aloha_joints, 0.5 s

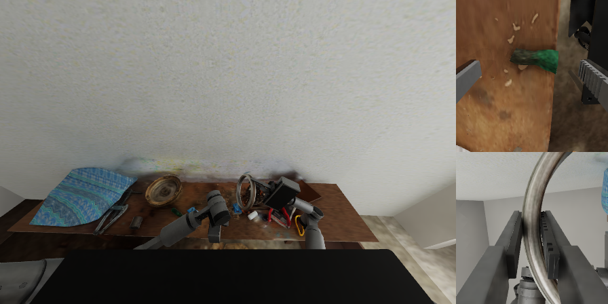R joints 111 -107 -50 -65 78 103 -4, 496 -106 286, 31 90 30, -6 33 -94, 13. L joints -104 -111 153 -86 -3 111 26, 383 58 40, 0 1 -100, -100 4 0, 73. Torso joints 400. Base. Camera 139 1 753, 77 0 -64, 0 -100 0
[-1.808, -1.936, 2.678, -1.497, -0.057, 1.940, 0.450, 0.80, 1.939, -1.862, -0.865, -1.142, 1.356, 1.795, -0.067, 0.15, 0.400, 0.000, 0.000, 0.000]

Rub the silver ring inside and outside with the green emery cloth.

[-1.742, -1.962, 2.629, -1.436, 0.038, 1.877, 0.494, 0.70, 1.939, -1.862, -0.865, -1.142, 1.356, 1.795, -0.067, 0.00, 0.400, 0.000, 0.000, 0.000]
